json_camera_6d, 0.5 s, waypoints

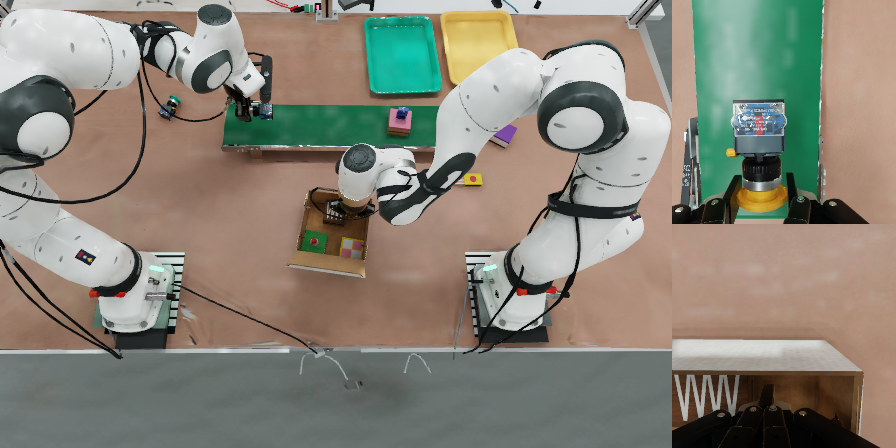R 45 -24 1156, -1 32 95, 99 13 -3, 0. L -259 -327 1133, -2 31 95, 2 95 -31, 40. Camera 1124, 1 -33 -95
{"right": {"position": [0.045, -0.024, 1.156], "rotation": [0.136, -0.937, 0.321, 0.991, 0.133, -0.030], "gripper": 0.000}, "left": {"position": [-0.259, -0.327, 1.133], "rotation": [1.000, -0.016, 0.024, 0.022, 0.952, -0.306], "gripper": 0.040}}

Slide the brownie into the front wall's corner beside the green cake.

{"right": {"position": [0.001, -0.030, 1.159], "rotation": [0.136, -0.935, 0.326, 0.991, 0.133, -0.031], "gripper": 0.000}, "left": {"position": [-0.179, -0.346, 1.182], "rotation": [0.911, 0.394, -0.124, -0.412, 0.858, -0.306], "gripper": 0.026}}
